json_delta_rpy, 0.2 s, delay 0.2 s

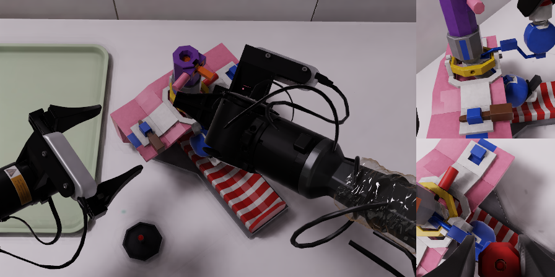R 325 -31 201, 53 -2 -85, -27 -95 -15, 28. L 283 138 197, 60 -74 -31, -80 -59 -15, 98. Camera -28 -8 864, 43 2 -90, 2 -100 -1

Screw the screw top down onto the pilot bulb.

{"right": {"position": {"x": 0.3, "y": 1.2, "z": -0.2}, "rotation": {"roll": 0.0, "pitch": -0.1, "yaw": 0.2}, "grip": 0.18}, "left": {"grip": 1.00}}
